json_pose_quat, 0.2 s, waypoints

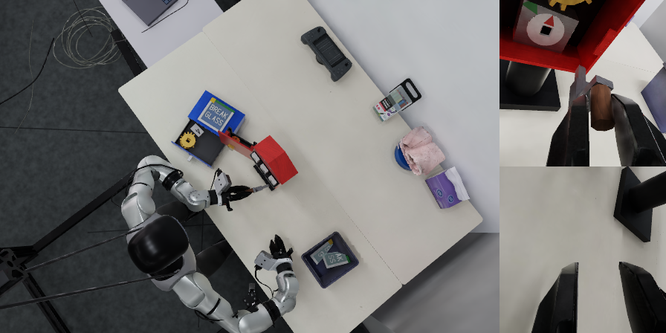R 275 -178 93, 29 77 -58, 72 22 65, 24. L 296 3 143, 88 -42 -24, -25 -82 51, 14. Camera 229 -99 1504, 9 12 -99, 80 -60 0
{"right": {"position": [0.275, -0.178, 0.093], "rotation": [0.066, -0.427, -0.778, -0.456], "gripper": 0.024}, "left": {"position": [0.296, 0.003, 0.143], "rotation": [0.296, 0.785, 0.042, 0.542], "gripper": 0.014}}

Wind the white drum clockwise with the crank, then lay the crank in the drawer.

{"right": {"rotation": [0.066, -0.427, -0.778, -0.455]}, "left": {"position": [0.305, 0.012, 0.146], "rotation": [0.256, 0.780, 0.087, 0.565], "gripper": 0.000}}
